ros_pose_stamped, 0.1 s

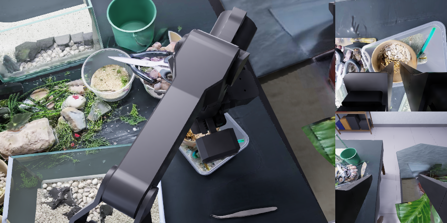R 355 -307 280, 77 0 -64, -1 -100 0, 86. L 337 -57 93, 14 -8 -99, -99 4 -14, 10. Camera 90 96 718, 40 -15 -91, -35 -94 0
right_pose: {position: {x: 0.3546, y: -0.3065, z: 0.2804}, orientation: {x: 0.904, y: -0.003, z: 0.427, w: 0.000}}
right_gripper: {position: 0.0860}
left_pose: {position: {x: 0.3370, y: -0.0568, z: 0.0934}, orientation: {x: -0.688, y: 0.722, z: -0.076, w: 0.022}}
left_gripper: {position: 0.0104}

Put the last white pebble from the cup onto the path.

right_pose: {position: {x: 0.3546, y: -0.3065, z: 0.2804}, orientation: {x: 0.904, y: -0.004, z: 0.427, w: 0.000}}
left_pose: {position: {x: 0.3379, y: -0.0569, z: 0.0883}, orientation: {x: -0.690, y: 0.719, z: -0.076, w: 0.022}}
left_gripper: {position: 0.0108}
